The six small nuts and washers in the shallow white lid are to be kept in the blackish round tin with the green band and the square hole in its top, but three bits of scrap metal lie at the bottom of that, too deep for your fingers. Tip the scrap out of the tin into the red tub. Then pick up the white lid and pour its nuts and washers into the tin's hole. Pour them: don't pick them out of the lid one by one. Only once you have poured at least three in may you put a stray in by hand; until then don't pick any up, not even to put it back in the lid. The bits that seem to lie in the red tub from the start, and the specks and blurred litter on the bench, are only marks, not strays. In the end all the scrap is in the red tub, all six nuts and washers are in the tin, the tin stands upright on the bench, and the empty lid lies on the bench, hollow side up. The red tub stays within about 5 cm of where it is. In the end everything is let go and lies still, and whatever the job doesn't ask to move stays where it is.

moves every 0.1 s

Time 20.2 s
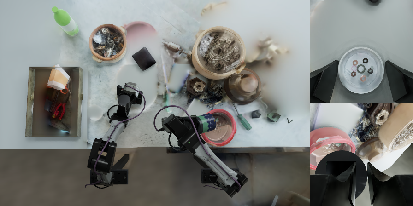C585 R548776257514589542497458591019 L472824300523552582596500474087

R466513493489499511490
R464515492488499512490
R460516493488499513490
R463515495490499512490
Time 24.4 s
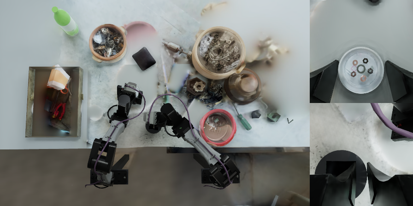C585 R496804257420559507505496600019 L472824300523552582596500474087

R499509497494499501490
R499509498495499501490
R499507499496499501490
R499503499
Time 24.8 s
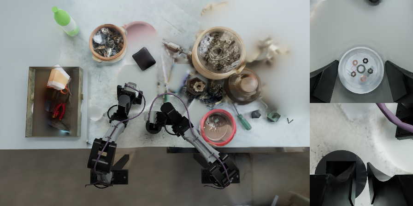C585 R496806256420559504505501600019 L472824300523552582596500474087

hold
hold
hold
hold
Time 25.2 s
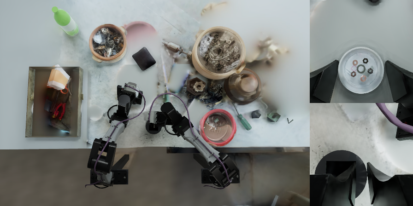C585 R496806256419559503504501600019 L472824300523552582596500474087

hold
hold
hold
hold
R500501500500500500525 L500500500500500500460
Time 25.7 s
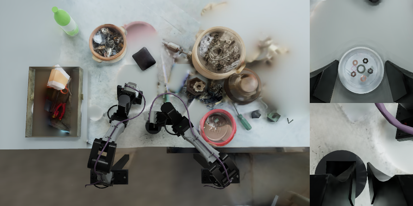C585 R496806256419558503504501600020 L472824300523552582596500474083

R500500500500500500525 L500500500500500500460
R500500500500500500521 L500500500500500500460
R501501500 L500500500500500500460
R502496500 L500493499500500500460
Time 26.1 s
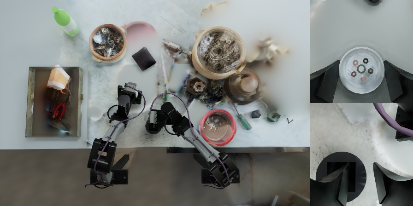C585 R495805256418557503504501600042 L472824300523552582596500474080

R503491500 L500486499500501500490
R503486500 L501471498499505502490
R503480499 L502457496499510503490
R503477499 L504449495500512503490
R504471499 L507449492500518504490
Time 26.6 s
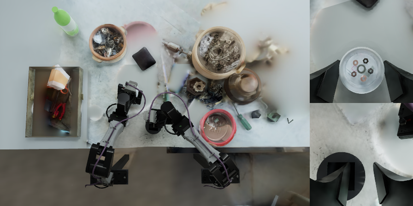C585 R495804256419558502504502600042 L473816300527554580594502467080

R505465498 L507459487499523505490
R507453497501501499500 L508472480496525507490
R509443495501502499500 L510479476496526507490
R510442494 L510481478497523505490
